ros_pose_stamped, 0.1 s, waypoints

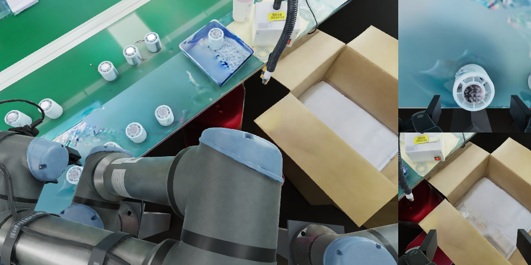R 379 -369 425, 48 -1 -88, 0 -100 1, 87. L 145 455 90, 1 0 -100, 70 -71 0, 78. Camera 69 2 763, 33 9 -94, 11 -99 -6
right_pose: {position: {x: 0.3795, y: -0.3695, z: 0.4249}, orientation: {x: 0.969, y: -0.001, z: 0.248, w: 0.005}}
right_gripper: {position: 0.0874}
left_pose: {position: {x: 0.1455, y: 0.4549, z: 0.0905}, orientation: {x: 0.926, y: 0.378, z: 0.003, w: 0.001}}
left_gripper: {position: 0.0775}

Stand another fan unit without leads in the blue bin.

right_gripper: {position: 0.0875}
left_pose: {position: {x: 0.1448, y: 0.4554, z: 0.0511}, orientation: {x: 0.925, y: 0.379, z: 0.000, w: -0.001}}
left_gripper: {position: 0.0773}
